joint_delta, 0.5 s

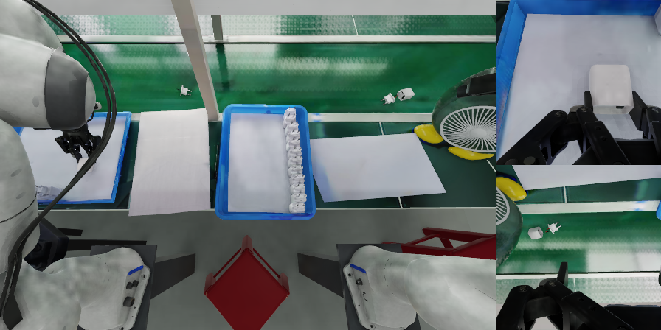R joints -5 -63 -7 -161 -3 127 -9, 347 -446 398, 48 0 -88, 2 100 2, 87. L joints -25 48 46 -114 -18 104 32, 360 570 24, -71 0 -71, -1 100 0, 40. Camera 84 1 725, 34 -1 -94, -1 -100 0

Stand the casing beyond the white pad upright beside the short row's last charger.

L401464580426501549361461
